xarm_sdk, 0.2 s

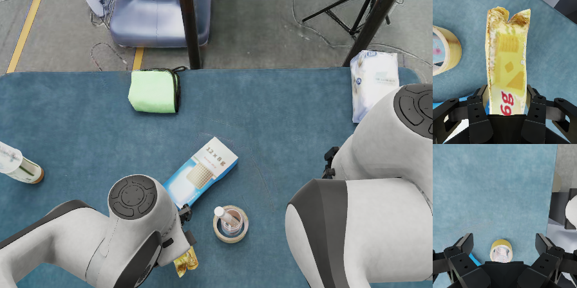R 330 -251 308, -2 -3 -100, -100 -1 2, 85. L 314 82 113, -1 1 -100, -50 87 2, 49. Camera 207 -53 880, 39 2 -92, -2 -100 -3
right.set_servo_cartesian([330.0, -250.9, 308.0, 178.8, -1.8, -89.4])
right.set_gripper_position(850)
left.set_servo_cartesian([313.6, 81.8, 113.4, 179.0, -0.1, -150.2])
left.set_gripper_position(492)

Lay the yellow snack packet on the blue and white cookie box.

left.set_servo_cartesian([311.1, 82.2, 122.3, 180.0, 0.4, -150.6])
left.set_gripper_position(489)
